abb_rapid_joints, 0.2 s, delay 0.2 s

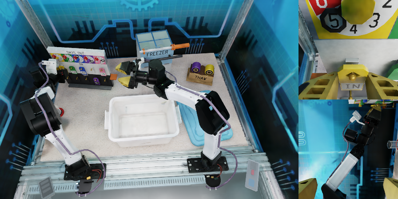R joints 37 108 78 28 -40 90, 366 111 300, 22 98 0, 0 0 -100, 73. L joints 26 112 74 15 33 13, 530 462 167, 93 -16 -34, -16 -99 1, 30. Camera -183 2 945, 53 -3 -85, -5 -100 0
T_ROB_R: MoveAbsJ [37.2,107.8,78.5,28.5,-39.9,89.5], vmax, fine, tool0;
T_ROB_R: g_MoveTo 72.9;
T_ROB_L: MoveAbsJ [26.1,112.5,73.8,14.9,33.4,12.7], vmax, fine, tool0;
T_ROB_L: g_MoveTo 29.5;

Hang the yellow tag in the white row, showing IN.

T_ROB_R: g_MoveTo 73.9;
T_ROB_L: MoveAbsJ [25.7,113.4,74.7,14.9,33.4,12.7], vmax, fine, tool0;
T_ROB_L: g_MoveTo 23.7;
